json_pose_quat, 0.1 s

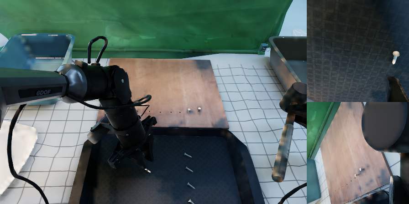R 339 -317 123, 69 48 -53, -29 -49 -82, 19. L 249 54 54, -21 -30 -93, 81 -58 1, 16. Camera 0 47 531, 67 -3 -74, -1 -100 3
{"right": {"position": [0.339, -0.317, 0.123], "rotation": [0.399, -0.819, 0.312, -0.271], "gripper": 0.019}, "left": {"position": [0.249, 0.054, 0.054], "rotation": [0.088, 0.874, 0.448, -0.165], "gripper": 0.016}}

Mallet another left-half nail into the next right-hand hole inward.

{"right": {"gripper": 0.000}, "left": {"position": [0.249, 0.055, 0.039], "rotation": [0.093, 0.868, 0.459, -0.166], "gripper": 0.015}}
